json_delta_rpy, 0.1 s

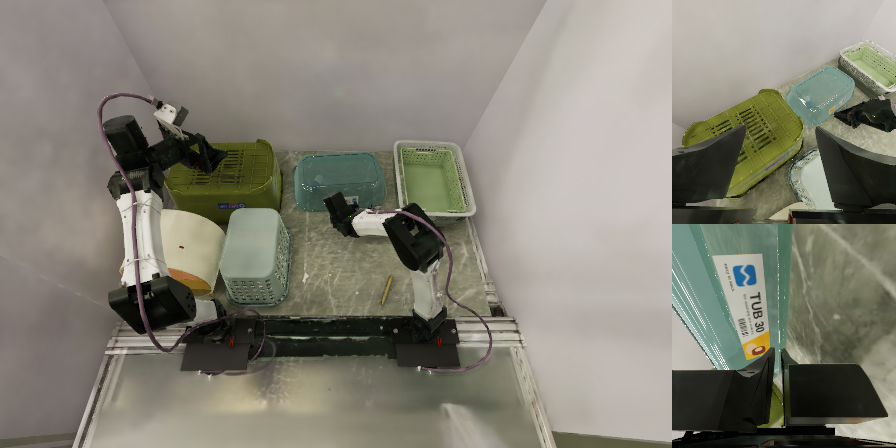R 426 -37 28, 75 -6 -66, -66 -11 -74, 6. L 384 301 382, 82 -54 -18, -55 -84 0, 90. Camera -200 -4 949, 52 -3 -85, -1 -100 3

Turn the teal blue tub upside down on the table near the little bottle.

{"right": {"position": {"x": 5.2, "y": 2.2, "z": 1.3}, "rotation": {"roll": 0.1, "pitch": -0.3, "yaw": 0.0}, "grip": 0.05}}
